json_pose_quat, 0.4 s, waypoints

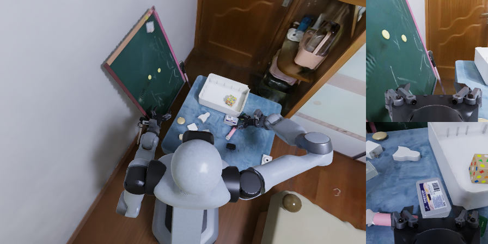R 516 -293 30, 35 59 -73, 86 -51 0, 81. L 539 202 125, 95 -16 -28, -16 -99 0, 90. Camera -164 29 1289, 46 3 -89, 7 -100 1
{"right": {"position": [0.516, -0.293, 0.030], "rotation": [0.182, -0.808, -0.461, -0.319], "gripper": 0.081}, "left": {"position": [0.539, 0.202, 0.125], "rotation": [0.049, 0.798, -0.065, 0.597], "gripper": 0.090}}

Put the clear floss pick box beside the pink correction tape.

{"right": {"position": [0.518, -0.289, 0.026], "rotation": [0.180, -0.807, -0.462, -0.322], "gripper": 0.040}}
